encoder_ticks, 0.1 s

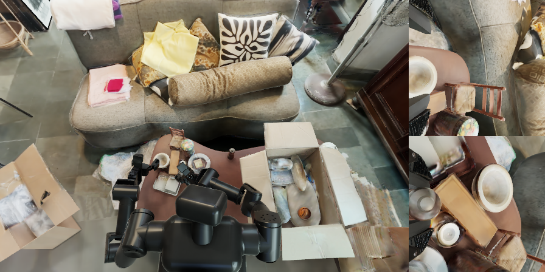R joints -36 -7 73 -76 -49 36 -24, 410 166 71, 46 47 -75, 72 -70 0, 41. L joints 16 24 15 -123 20 50 -12, 461 349 215, 80 -11 -59, -16 -99 -3, 82. Camera -32 -10 1491, 45 2 -89, 3 -100 0
1639,1973,2882,1182,1485,2460,1776,41,2225,2323,2219,647,2278,2622,1910,82

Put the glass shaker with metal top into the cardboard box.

1625,1950,2854,1089,1441,2524,1729,25,2225,2323,2219,647,2278,2622,1910,82
